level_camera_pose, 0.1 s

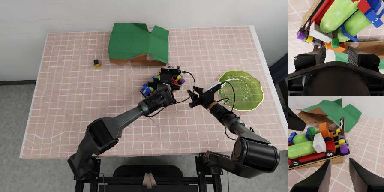R 227 799 350, -49 41 77, 84 0 54, 29. L 82 769 382, 9 76 64, -99 1 13, 43. Camera 915, -2 93 37, 100 2 0
R557700337451541577584500554029 L520692346509576564401501513043

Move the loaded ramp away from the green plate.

R557700337451541577584500554030 L522699351507577564401500512043
